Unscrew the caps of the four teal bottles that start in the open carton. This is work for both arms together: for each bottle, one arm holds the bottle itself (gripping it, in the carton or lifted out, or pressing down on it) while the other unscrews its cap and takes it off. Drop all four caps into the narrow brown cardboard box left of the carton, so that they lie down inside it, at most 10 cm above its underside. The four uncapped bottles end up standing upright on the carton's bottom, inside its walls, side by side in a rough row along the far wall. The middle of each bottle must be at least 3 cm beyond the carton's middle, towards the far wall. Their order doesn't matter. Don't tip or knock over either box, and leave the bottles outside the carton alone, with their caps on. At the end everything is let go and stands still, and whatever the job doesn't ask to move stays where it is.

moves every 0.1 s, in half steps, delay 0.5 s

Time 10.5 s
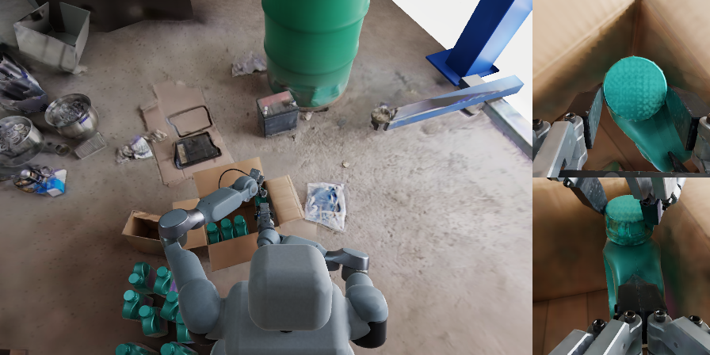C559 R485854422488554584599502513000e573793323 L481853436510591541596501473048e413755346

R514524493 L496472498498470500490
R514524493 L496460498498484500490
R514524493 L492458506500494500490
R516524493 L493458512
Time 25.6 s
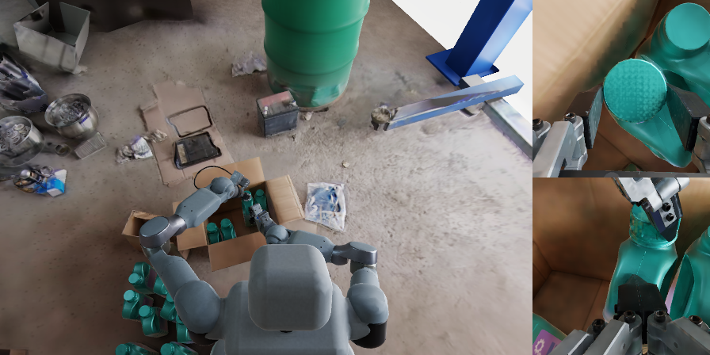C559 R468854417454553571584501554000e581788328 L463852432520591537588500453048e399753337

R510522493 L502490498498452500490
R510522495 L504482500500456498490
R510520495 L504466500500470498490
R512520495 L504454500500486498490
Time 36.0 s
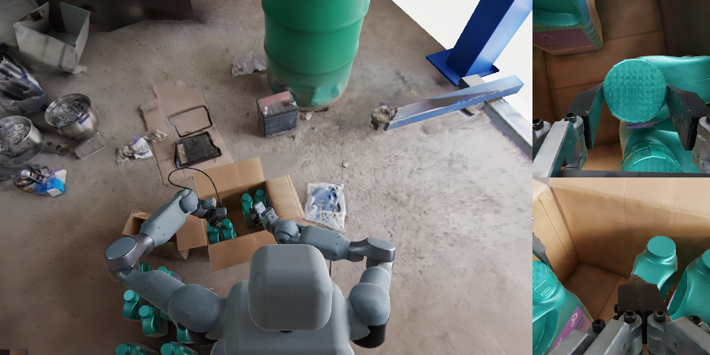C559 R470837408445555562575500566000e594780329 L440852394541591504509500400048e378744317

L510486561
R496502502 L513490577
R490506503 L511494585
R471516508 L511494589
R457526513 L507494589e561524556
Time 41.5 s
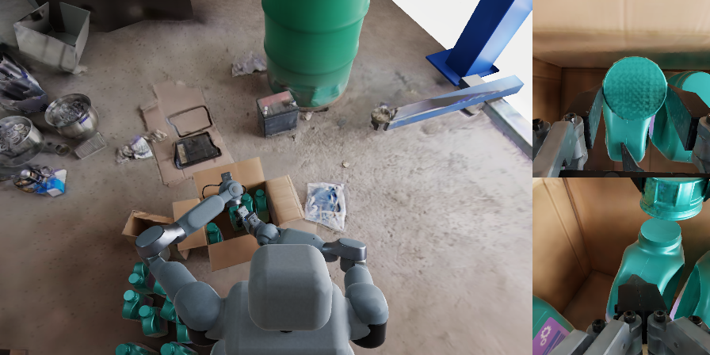C559 R450853412443553563574501567000e572787331 L446843426488591539596500530048e395757331

R514524495
R514524495
R514524495
R514524495
R512522495 L490490495502504500490
R512520495 L483478491502506500490
R510514497 L457458481500514500490
R508508498 L446442473500522500490
R506498500 L418444463502530500490
R502488502 L411456453502540500490
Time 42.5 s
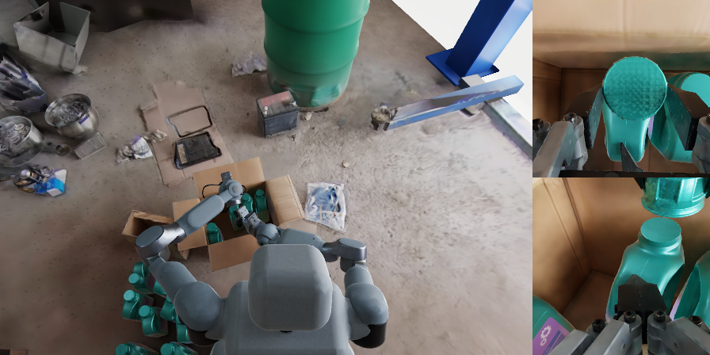C559 R450853412443553563574501567000e572787331 L446842426488591539596500528048e393756330

R502474502 L391478441500546502490
R500462502500498500500 L388496437500550500490
R503452490502490500500 L380508431498552502490
R505446478502482500500 L372510430496554504490e469428420
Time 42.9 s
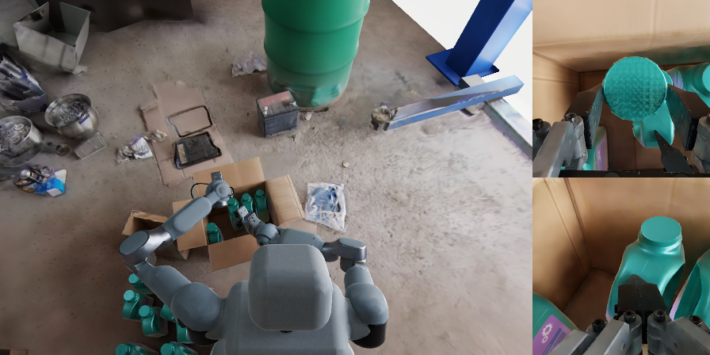C559 R450853411444555562575500567000e572787332 L432831419497591542600500509048e381745317

R508448468500476502500 L362510428496556504490e477460422
R506452464500474502500 L360510426496556502490e484480431
R508468472502480500500 L356512423496556502490e489490447
R503478480502486500500 L354514425496554502490
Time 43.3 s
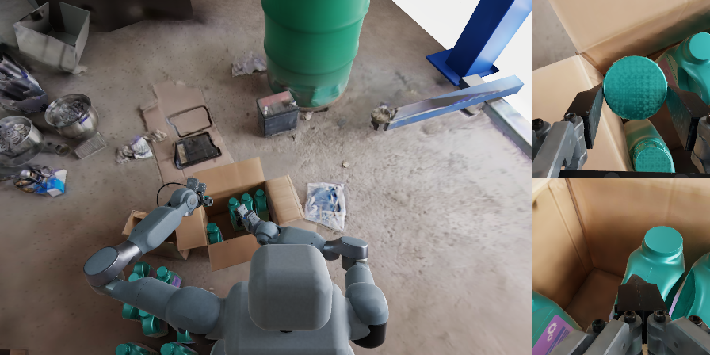C559 R451846410442555560572500570000e576784333 L412829409512590541596500472048e369732300

R501490488500492498500 L367520438498540502490
R502496498 L387526451500530502490
R500500500 L408536457498522502490
L422542459496516502490
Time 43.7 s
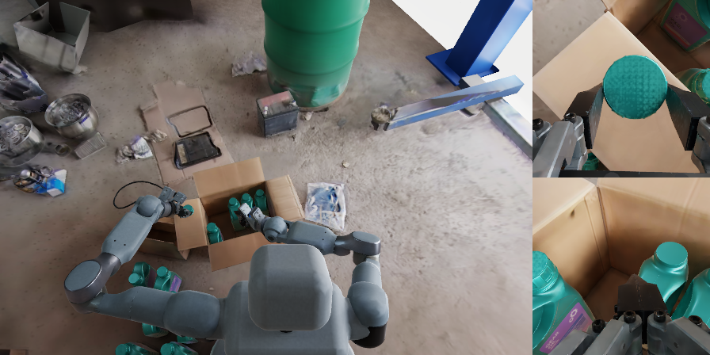C559 R452838405433555550560500580000e584779335 L388830396527591532576500435048e366726291

L446532471498510502490
L461524480498504502490
L483514487
L494508494
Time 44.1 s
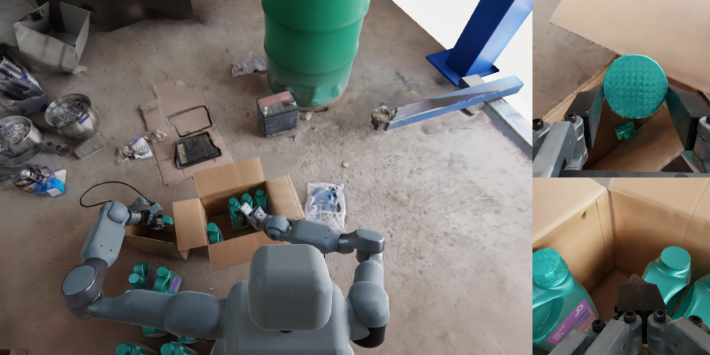C559 R453837404432555549558500581000e586777336 L369834387534590526560501420048e366726290

L498506494
L498506496
L500506496
L500506494
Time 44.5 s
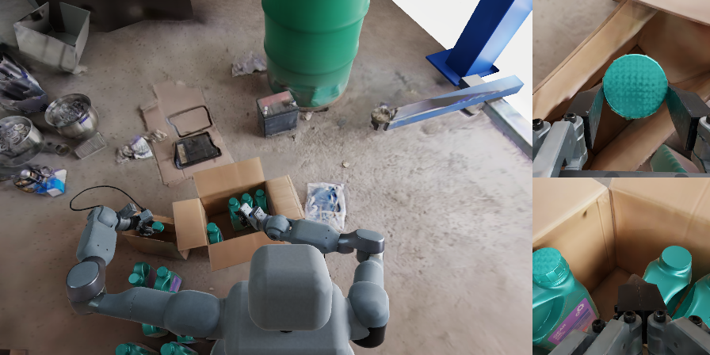C559 R453837404432555549558500581000e586777336 L363837384534591525557501418048e366727292

L500504496
hold
hold
hold
hold
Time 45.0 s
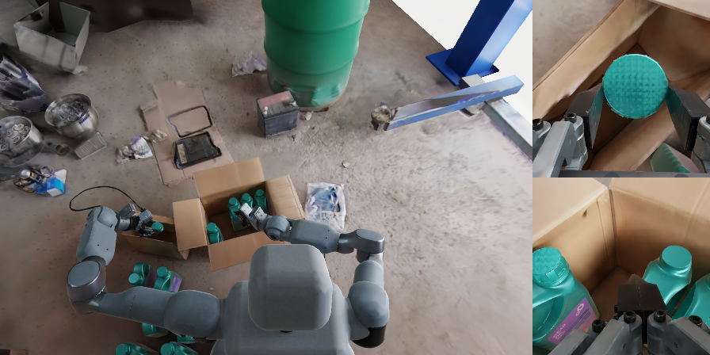C559 R453837404432555549558500581000e586777336 L362837384534591524557500418048e366727292

L500500500500500502523
L500500500500500500523
L500498500500500500520
L498498500500500500508
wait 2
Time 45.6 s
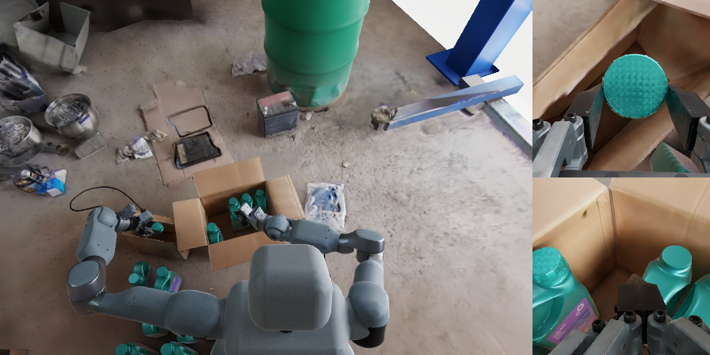C559 R453837404432555549558500581000e586777336 L362838384534591524557500418049e366727292

hold
hold
L508494500
L516488503
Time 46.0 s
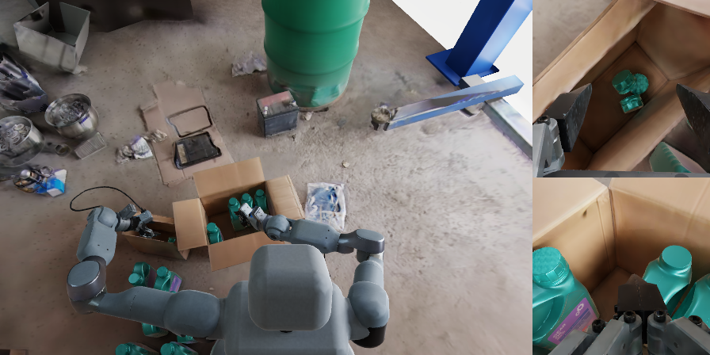C559 R453837404432555549558500581000e586777336 L363838384534591524557500418069e366727292

L538478504500504500500
L558472507502506500500
L591472513502514498500
L611476513502522498500
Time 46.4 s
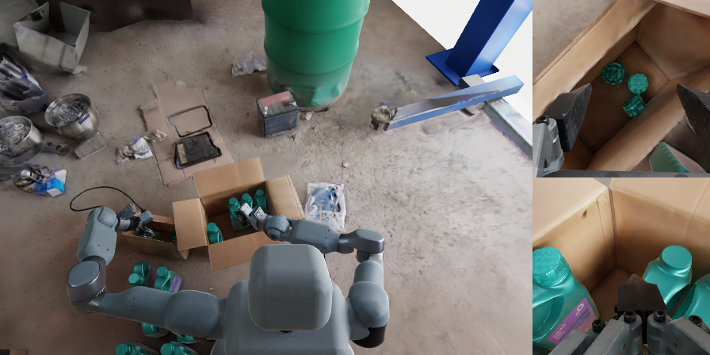C559 R453837404432555549558500581000e586777336 L363837383534591523557500418069e366726291

L631488516502532498500
L641500516502538500500
L643508514502540500500
L640512510500540498500e515528549
